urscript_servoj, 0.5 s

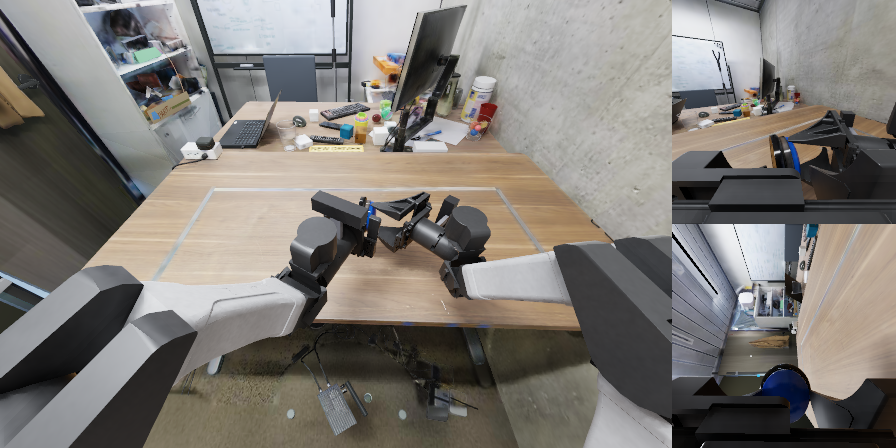R joints 8 120 58 60 -37 90, 482 -49 145, 72 70 -2, -2 -1 -100, 69. L joints -31 108 54 53 0 0, 463 -22 145, 86 -50 -2, -50 -86 0, 64. Camera 98 28 532, 69 2 -73, 2 -100 -1
servoj([0.1316, 2.0954, 1.0171, 1.0517, -0.6400, 1.5691]) # right
rq_move(16) # right
servoj([-0.5355, 1.8916, 0.9391, 0.9332, -0.0077, -0.0040]) # left
rq_move(34) # left

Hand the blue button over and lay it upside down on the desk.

rq_move(26) # right
servoj([-0.5355, 1.8937, 0.9406, 0.9332, -0.0165, -0.0034]) # left
rq_move(255) # left
